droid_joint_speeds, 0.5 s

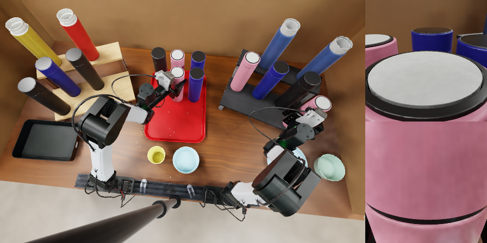R joints -39 94 32 57 0 0, 353 -531 209, 78 -62 -8, -62 -78 0, 92. L joints -20 122 52 71 18 1, 479 5 176, 77 -63 3, -63 -77 0, 62. Camera 16 -48 866, 34 2 -94, 10 -99 2

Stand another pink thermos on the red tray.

[0.00, 0.00, 0.00, 0.00, 0.00, 0.00, 0.66, -0.01, -0.06, 0.03, 0.02, 0.04, -0.04, 0.15]
